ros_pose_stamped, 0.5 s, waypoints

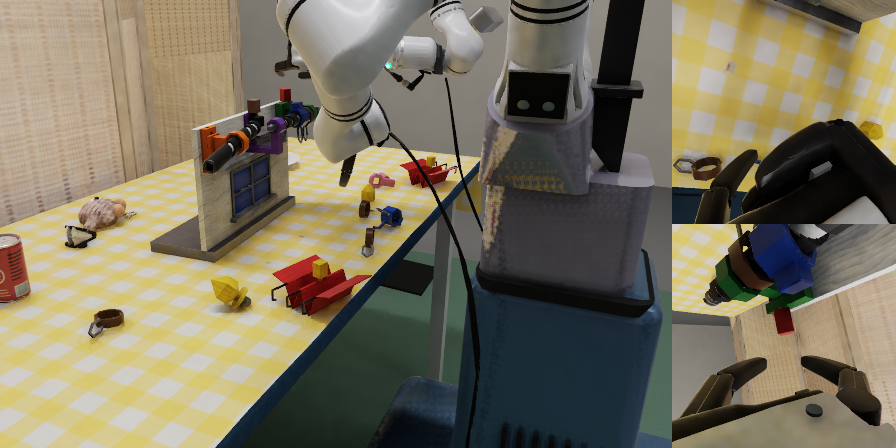R 462 -123 265, 74 -43 -51, 59 78 20, 30, tips -7 74 133, -6 126 140, -14 89 85, -32 88 81, -51 93 79. L 325 -50 106, 10 -26 -96, 26 -92 28, 44, tips 13 63 135, 15 128 142, 20 86 84, 37 87 77, 55 94 72. Camera -49 878 391, 36 -86 -35, -92 -39 0
right_pose: {position: {x: 0.4620, y: -0.1229, z: 0.2651}, orientation: {x: 0.322, y: 0.807, z: -0.074, w: 0.490}}
right_gripper: {position: 0.0298}
right_thumb: {thumb_x: -0.0072, thumb_y: 0.0738, thumb_z: 0.1333}
right_index: {index_x: -0.0056, index_y: 0.1260, index_z: 0.1400}
right_middle: {middle_x: -0.0139, middle_y: 0.0886, middle_z: 0.0855}
right_ring: {ring_x: -0.0319, ring_y: 0.0880, ring_z: 0.0811}
right_little: {little_x: -0.0511, little_y: 0.0935, little_z: 0.0788}
left_pose: {position: {x: 0.3255, y: -0.0495, z: 0.1055}, orientation: {x: 0.980, y: 0.140, z: 0.032, w: 0.139}}
left_gripper: {position: 0.0437}
left_thumb: {thumb_x: 0.0132, thumb_y: 0.0634, thumb_z: 0.1349}
left_index: {index_x: 0.0153, index_y: 0.1281, index_z: 0.1419}
left_middle: {middle_x: 0.0202, middle_y: 0.0861, middle_z: 0.0838}
left_ring: {ring_x: 0.0374, ring_y: 0.0874, ring_z: 0.0772}
left_little: {little_x: 0.0555, little_y: 0.0941, little_z: 0.0725}

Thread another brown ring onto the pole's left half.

right_pose: {position: {x: 0.4621, y: -0.1227, z: 0.2650}, orientation: {x: 0.322, y: 0.807, z: -0.074, w: 0.490}}
right_gripper: {position: 0.0326}
right_thumb: {thumb_x: -0.0072, thumb_y: 0.0741, thumb_z: 0.1332}
right_index: {index_x: -0.0055, index_y: 0.1256, index_z: 0.1398}
right_middle: {middle_x: -0.0139, middle_y: 0.0886, middle_z: 0.0854}
right_little: {little_x: -0.0511, little_y: 0.0935, little_z: 0.0787}
left_pose: {position: {x: 0.3114, y: -0.1150, z: 0.0497}, orientation: {x: 0.988, y: 0.107, z: -0.009, w: 0.111}}
left_gripper: {position: 0.0503}
left_thumb: {thumb_x: 0.0132, thumb_y: 0.0639, thumb_z: 0.1349}
left_index: {index_x: 0.0153, index_y: 0.1276, index_z: 0.1418}
